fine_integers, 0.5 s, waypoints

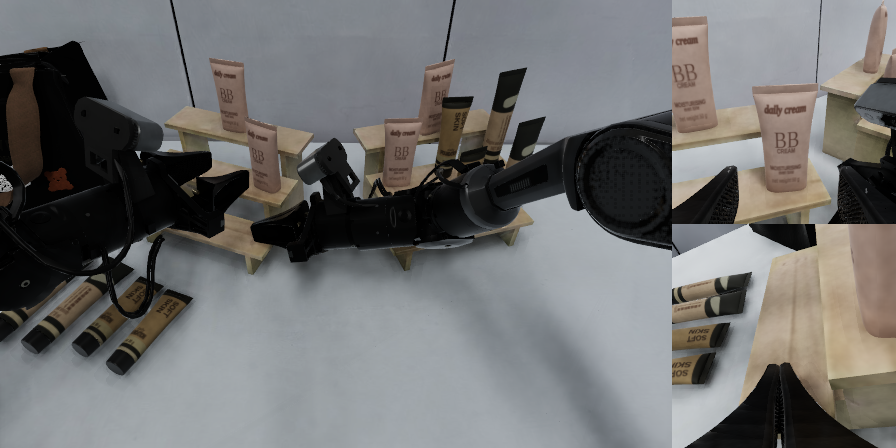R 435 68 54, 17 94 -29, 91 -26 -31, 0. L 435 105 143, 79 -59 -18, -60 -80 0, 52. Camera 29 -13 439, 74 -2 -68, -1 -100 1
43523,6751,5416,-17091,-9986,-9580,0,43473,10458,14254,20370,-6789,16968,5189

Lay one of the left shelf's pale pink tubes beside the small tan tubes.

43413,6445,4157,-17465,-10075,-9420,0,48111,6933,13132,20987,-5675,17680,5318
